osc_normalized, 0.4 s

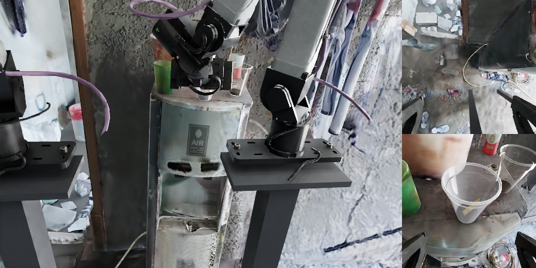R 271 -123 73, 85 -26 -47, -26 -96 7, 89. L 277 271 300, 47 -2 -88, 0 -100 2, 90. Camera -412 0 279, 87 -16 -46, -15 -99 7

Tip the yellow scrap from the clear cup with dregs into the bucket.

[-0.006, 0.007, -0.001, -0.004, 0.007, 0.013, -1.00, 0.000, 0.000, 0.000, 0.000, 0.000, 0.000, -1.00]
